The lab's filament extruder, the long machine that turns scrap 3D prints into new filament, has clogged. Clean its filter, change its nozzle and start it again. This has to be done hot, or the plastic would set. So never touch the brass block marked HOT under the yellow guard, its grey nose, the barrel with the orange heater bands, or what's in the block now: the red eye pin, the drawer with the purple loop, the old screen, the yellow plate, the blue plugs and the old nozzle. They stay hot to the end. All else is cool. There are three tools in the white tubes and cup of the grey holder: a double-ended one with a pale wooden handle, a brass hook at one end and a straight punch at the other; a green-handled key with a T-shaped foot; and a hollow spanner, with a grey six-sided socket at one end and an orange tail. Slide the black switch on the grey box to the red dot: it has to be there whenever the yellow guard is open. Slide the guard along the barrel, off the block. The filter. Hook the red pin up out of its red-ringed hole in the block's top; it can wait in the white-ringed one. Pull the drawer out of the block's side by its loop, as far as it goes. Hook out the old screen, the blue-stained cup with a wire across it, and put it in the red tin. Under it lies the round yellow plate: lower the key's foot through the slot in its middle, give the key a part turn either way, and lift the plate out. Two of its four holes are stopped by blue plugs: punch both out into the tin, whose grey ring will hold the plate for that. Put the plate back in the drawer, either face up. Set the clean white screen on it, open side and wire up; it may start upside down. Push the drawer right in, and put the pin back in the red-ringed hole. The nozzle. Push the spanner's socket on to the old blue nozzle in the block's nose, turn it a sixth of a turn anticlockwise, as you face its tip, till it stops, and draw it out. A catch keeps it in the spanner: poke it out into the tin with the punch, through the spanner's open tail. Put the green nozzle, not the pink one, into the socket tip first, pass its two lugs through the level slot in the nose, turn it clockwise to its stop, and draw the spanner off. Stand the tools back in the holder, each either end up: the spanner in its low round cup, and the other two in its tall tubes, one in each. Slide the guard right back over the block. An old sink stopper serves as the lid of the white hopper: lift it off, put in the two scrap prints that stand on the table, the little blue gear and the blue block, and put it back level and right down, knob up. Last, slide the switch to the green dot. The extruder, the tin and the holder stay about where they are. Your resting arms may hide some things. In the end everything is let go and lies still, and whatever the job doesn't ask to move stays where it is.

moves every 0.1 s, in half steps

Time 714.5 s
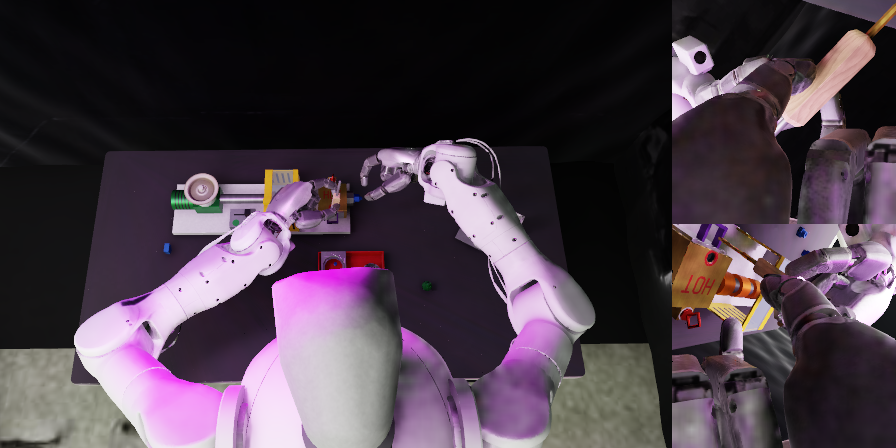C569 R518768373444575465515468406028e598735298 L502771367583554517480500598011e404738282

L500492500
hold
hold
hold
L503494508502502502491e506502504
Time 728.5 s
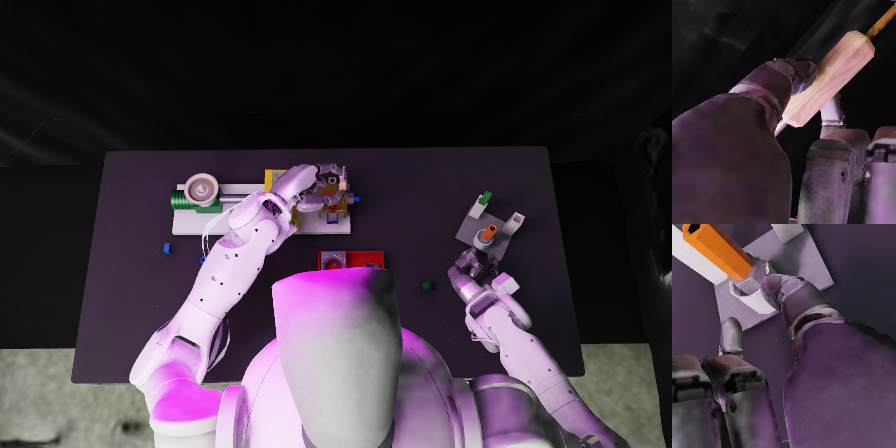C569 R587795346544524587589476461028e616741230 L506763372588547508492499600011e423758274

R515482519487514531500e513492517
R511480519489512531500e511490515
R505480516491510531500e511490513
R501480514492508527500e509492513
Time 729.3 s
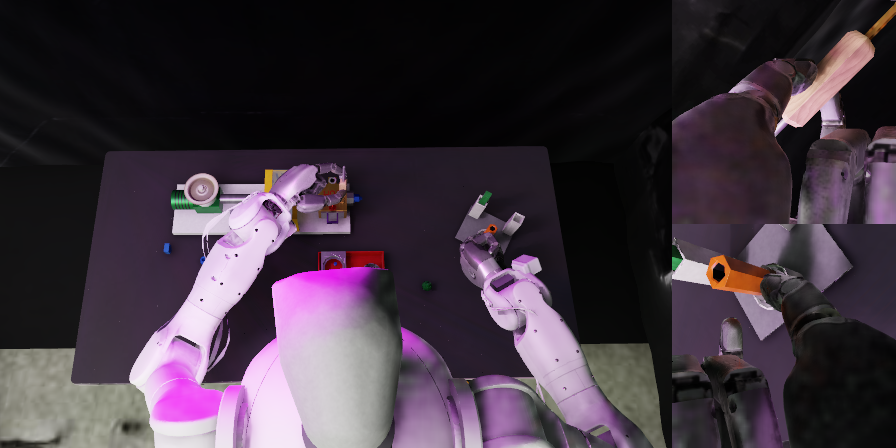C569 R588789351541546579589499454028e619738234 L506763372588547508492499600011e423758274

hold
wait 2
R502504506500504500500
R503508512500508500500
R507510517502508500508
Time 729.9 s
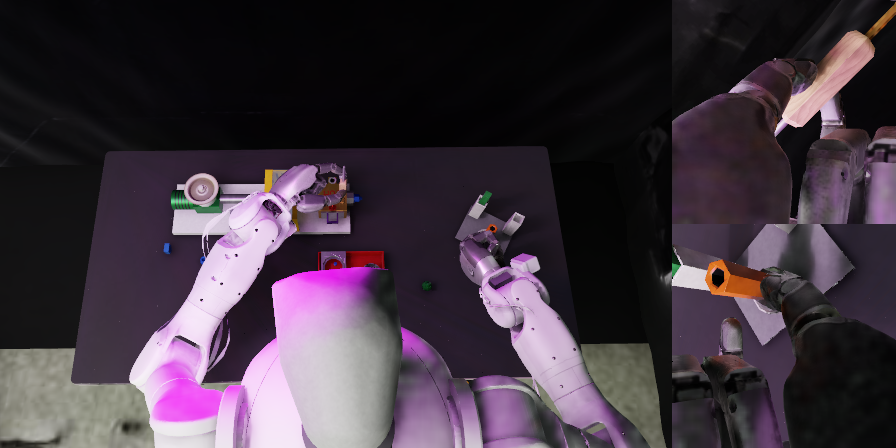C569 R589790352544546577587500451030e617740235 L506763372588547508492499600011e423758274

R509510519502504500508e476534504
R505506514500502500505e476530498
R505508512
R509508513
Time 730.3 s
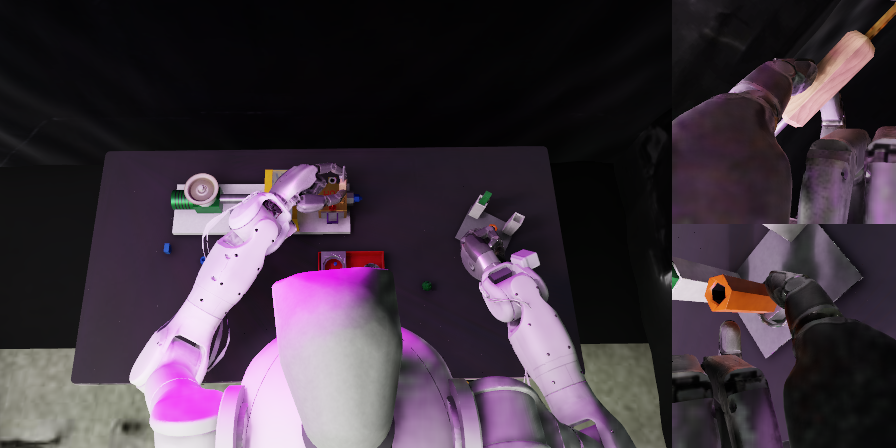C569 R591792355546546576586499449035e614745236 L506763372588547508492499600011e423758274

R507506513
R505506510
R505506510e486516503
R503504508e484516501
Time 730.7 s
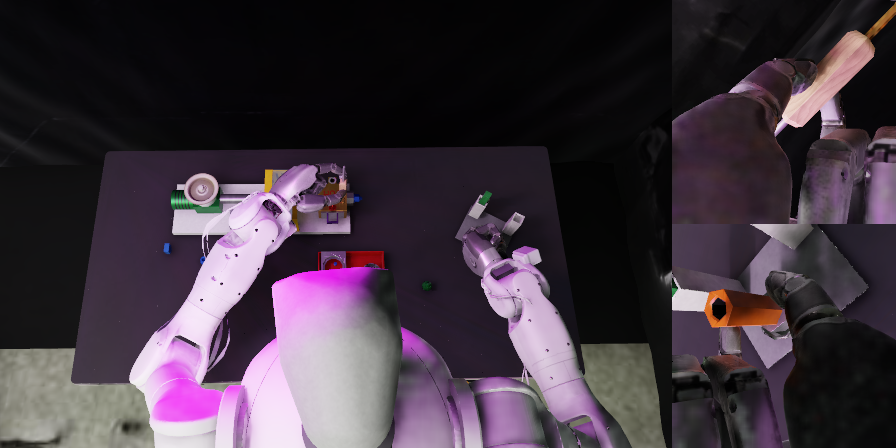C569 R592793357545545577586500449035e613747238 L506763372588547508492499600011e423758274

R502502506
R502502502500500500463
R500502500500500500463
R500500500500500500485
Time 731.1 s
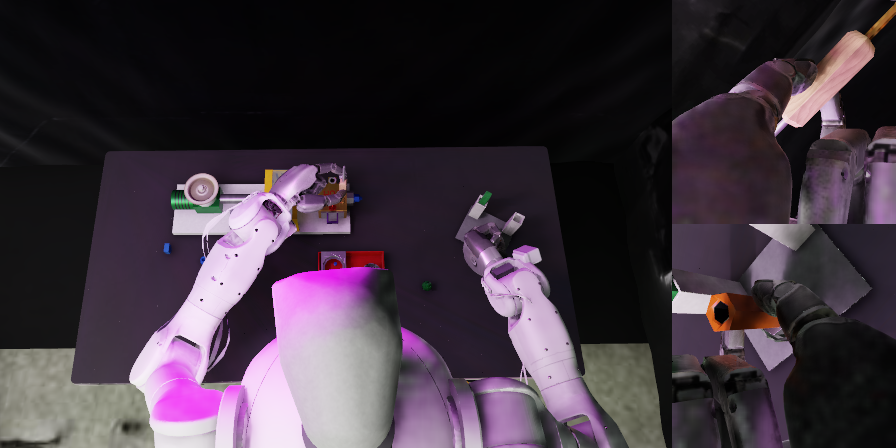C569 R592794358546545577586500449017e612747238 L506763372588547508492499600011e423758274

R500500500500500500485
R500500500500500500485
R500488500
R500476500
R500482500
R500482500
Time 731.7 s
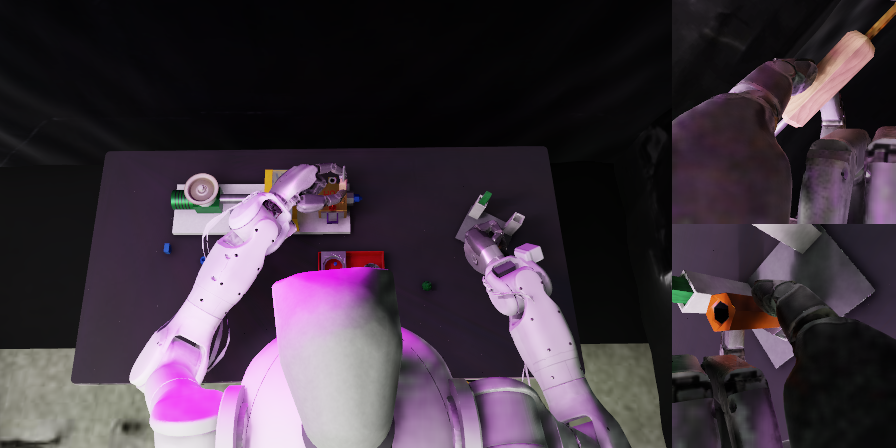C569 R592790358545545577586500449017e613747238 L506763372588547508492499600011e423758274

R500476500
R502482500
R502494500
hold
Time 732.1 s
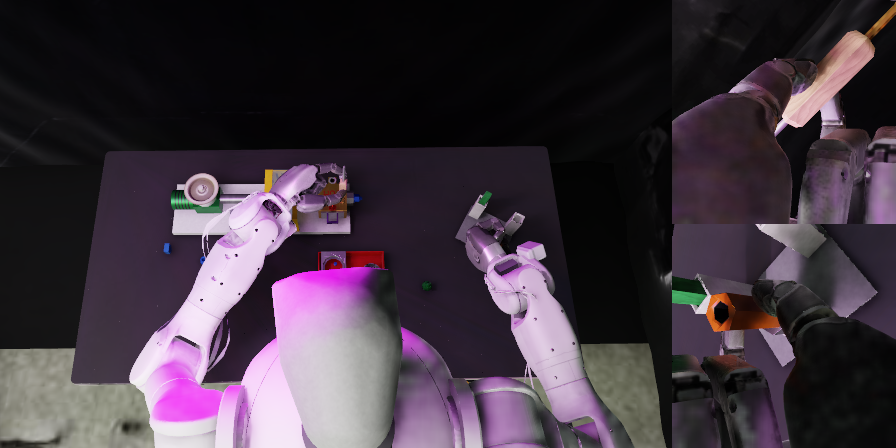C569 R592787358545545577586500449017e614746238 L506763372588547508492499600011e423758274

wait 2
R500498500500500498490e500498500
R504494506502498494490e502498502
R509488513507498489490e504496506
R511480519511496483490e507494511
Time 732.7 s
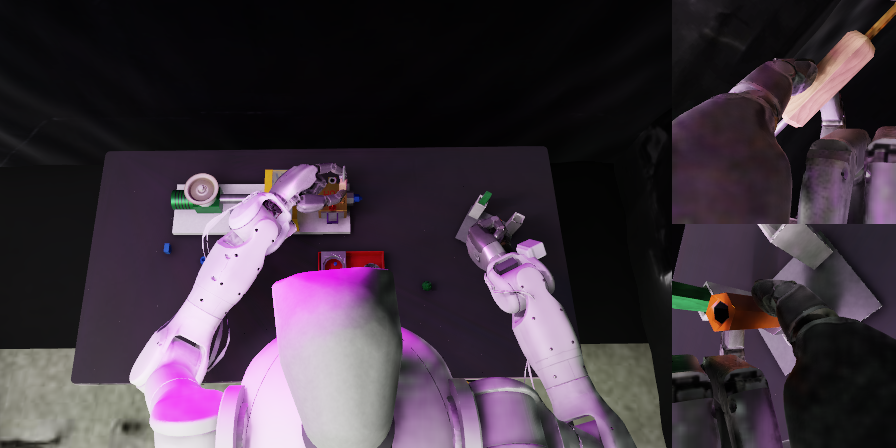C569 R594785360547540579587496450017e614745239 L506763372588547508492499600011e423758274

R514472525514496479490e509494515
R516464531516494473490e509492517
R515456535521494470490e510490521
R513448537523492466490e512488521
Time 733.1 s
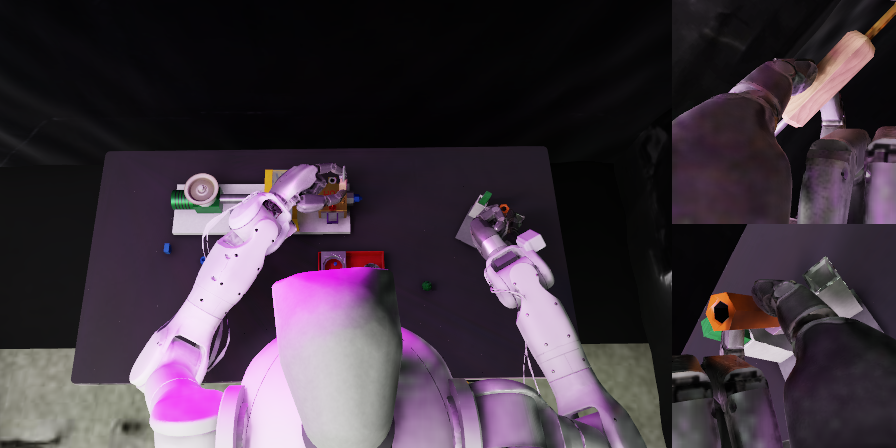C569 R597777367550519585587484453017e616743242 L506763372588547508492499600011e423758274

R511440539525490462490e514486523
R509432541527488458490e514482525
R503426540530486456490e516480525
R495420538530484454490e516480525
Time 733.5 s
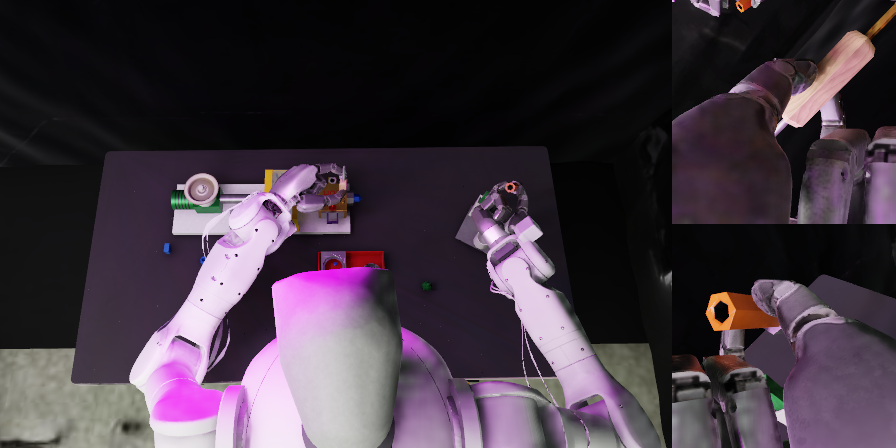C569 R598762375542485590583466456017e619740248 L506763372588547508492499600011e423758274

R487418533532482450490e516478525
R482418529532480448490e516476525
R474420524532480448490e516474525
R466422519530478448490e514472523
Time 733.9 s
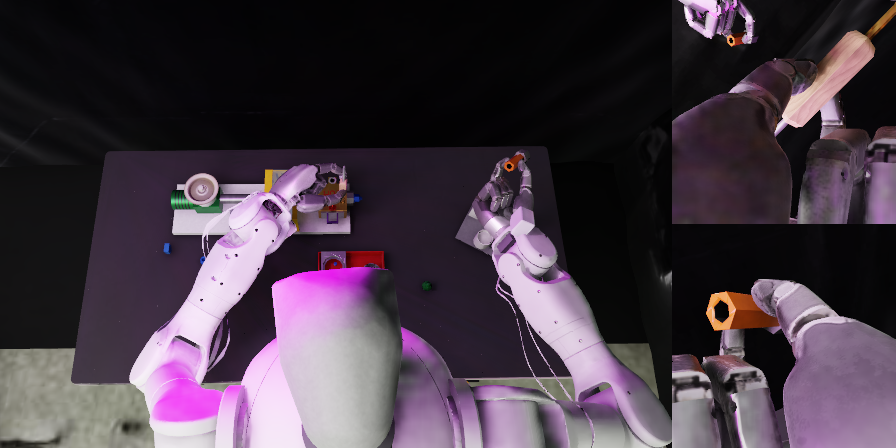C569 R593745381516452586572446457018e623734253 L506763372588547508492499600011e423758274

R459428513530476446490e514470521
R455438506529476444490e515470519
R454448500527476444490e513470517
R454460496525476444490e513468515
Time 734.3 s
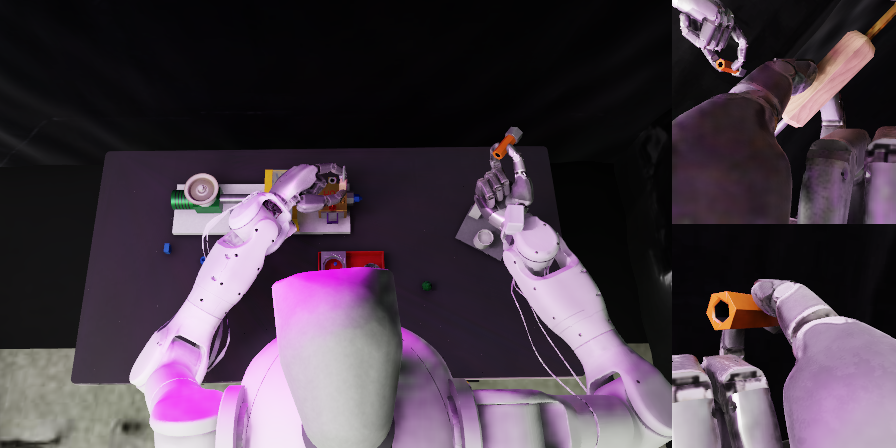C569 R584733382477437574553428455018e625728257 L506763372588547508492499600011e423758274

R454472492523476444490e513468515
R459482491518476445490e511468513
R463492489516478447490e509470509
R469500487514480449490e509472509
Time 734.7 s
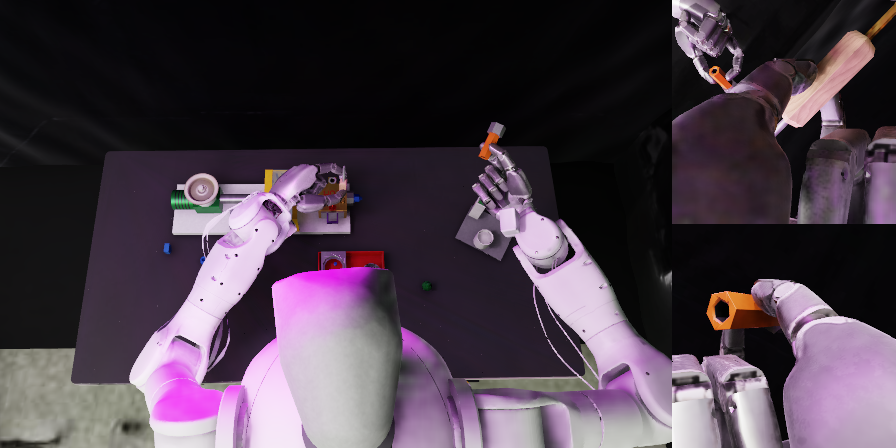C569 R575730380441445559529418451018e628722259 L506763372588547508492499600011e423758274

R477506486512480451490e507472507
R485512487510482455490e508474505
R489518489510486457490e506476502
R495518490507488460490e506478502
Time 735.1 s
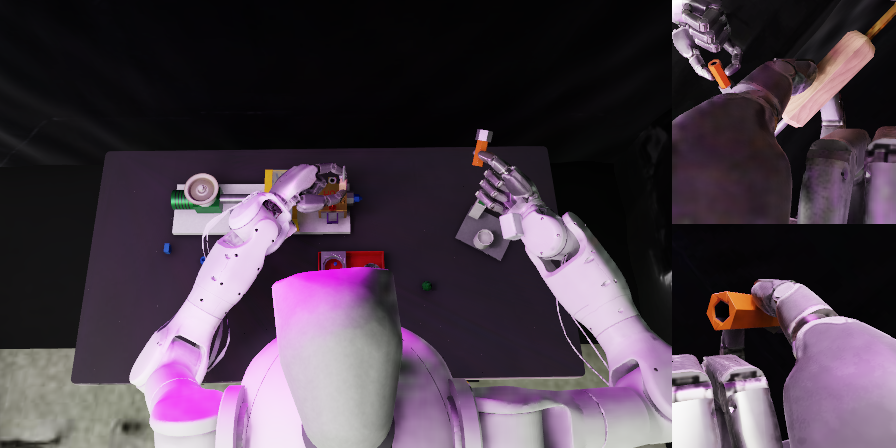C569 R572733377419465547507415447018e629716260 L506763372588547508492499600011e423758274

R499518490505488466490e504482500
R501518492502490472490e504484500
R502514494502494478490e502488500
R502510496503496484490e502490498
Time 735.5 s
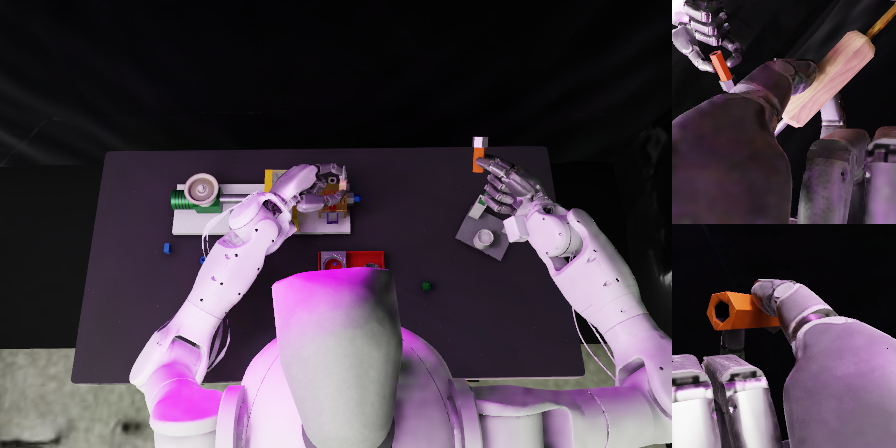C569 R572736376411480541494416446018e630713260 L506763372588547508492499600011e423758274

R502506496501498490490e502494500
Re500498498
hold
hold
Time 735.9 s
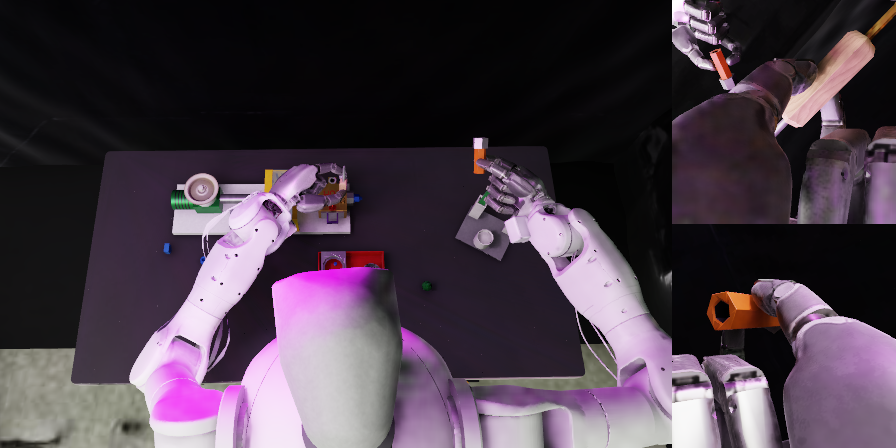C569 R573737375410483540491417445018e630713260 L506763372588547508492499600011e423758274

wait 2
R500502502e498504502
R500504504504498498490e498508504
R500506506508496495490e496514506
R499508510511496493490e493520509
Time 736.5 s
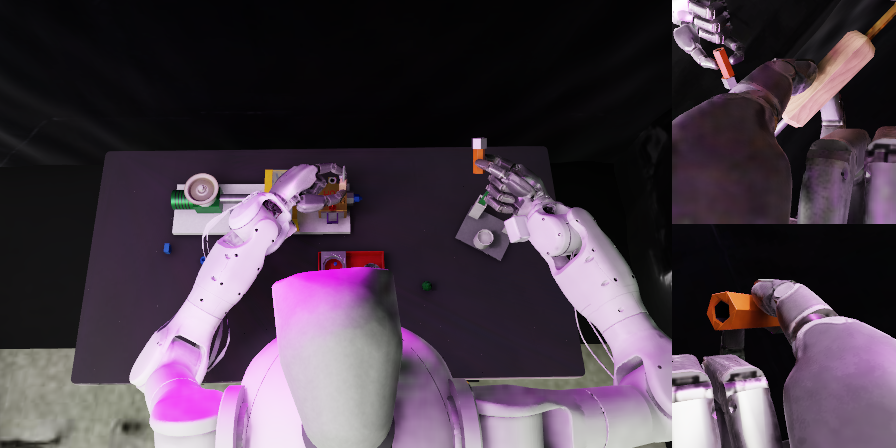C569 R573738376409484538490419442018e629715261 L506763372588547508492499600011e423758274

R497512514513496491490e491524513
R495518516515494487490e489530517
R491522515517492485490e486534519
R487528517517490483490e482536525
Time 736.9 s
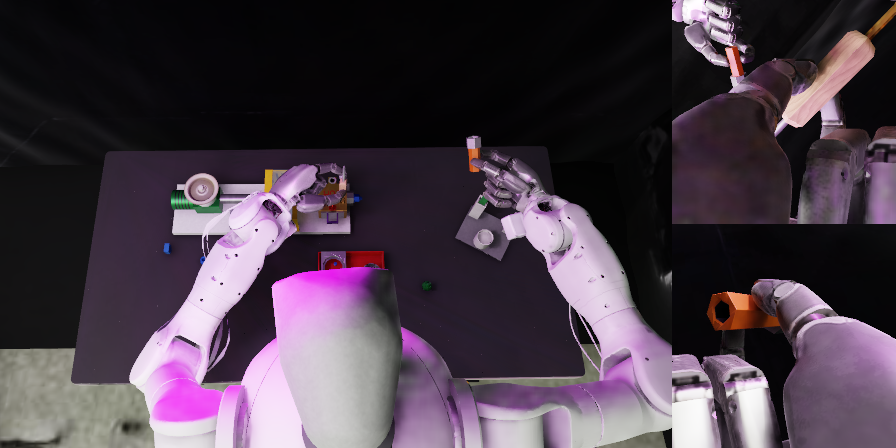C569 R571743380406490532485428433018e627721265 L506763372588547508492499600011e423758274

R480534518518488481490e480538528
R472540518518486479490e475538532
R465548517516482477490e471538536
R459554517514480475490e467538539
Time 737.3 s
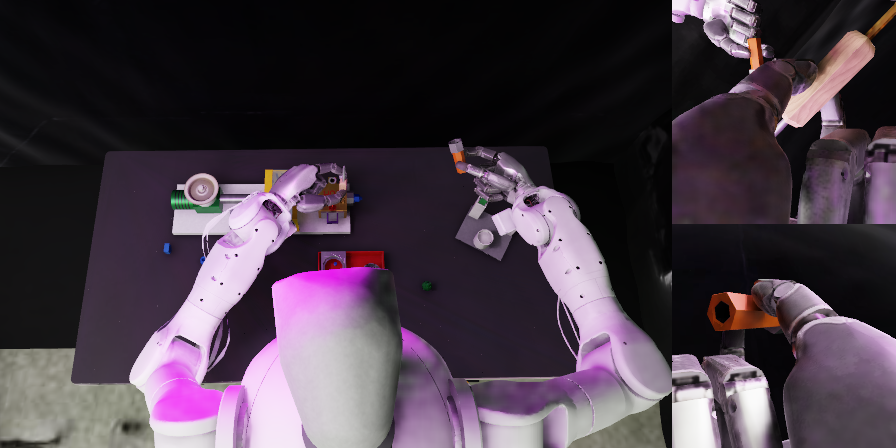C569 R565753383402504520482439423018e621729272 L506763372588547508492499600011e423758274

R453558514514478473490e465536541
R449564512512476473490e460532543
R443568509510476471490e458528547
R439568507508474471490e454524546
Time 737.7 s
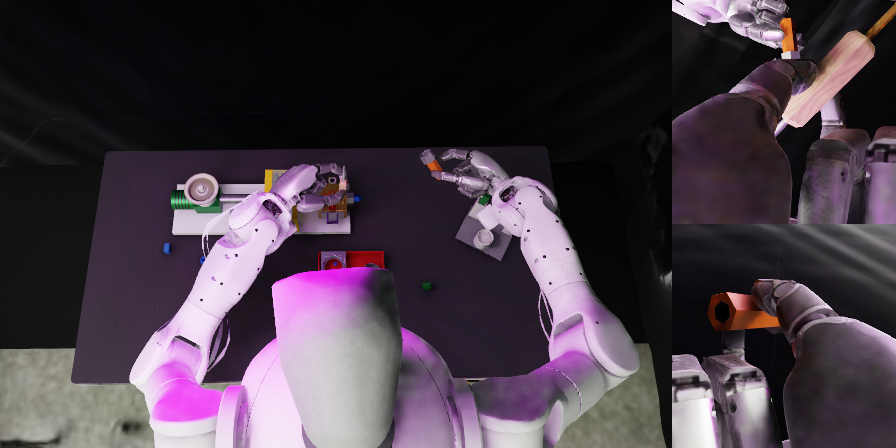C569 R554767385403525504484450415018e613736281 L506763372588547508492499600011e423758274

R439568505506472470490e450522548
R440570501505470468490e448518548
R442568499503470468490e448512548
R446564498501472468490e448508544
